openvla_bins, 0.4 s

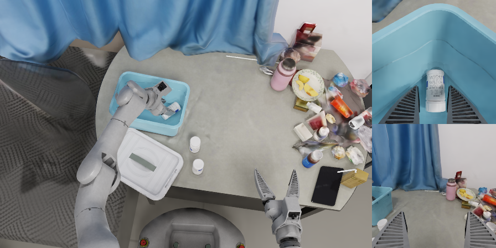R 299 163 1111, 1 -73 68, 100 4 2, 119. L -80 -74 1458, 34 9 94, 61 74 -29, 59. Camera 1375, 2 -40 -92

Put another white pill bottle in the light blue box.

128 128 128 128 128 128 252 126 99 46 128 138 143 130
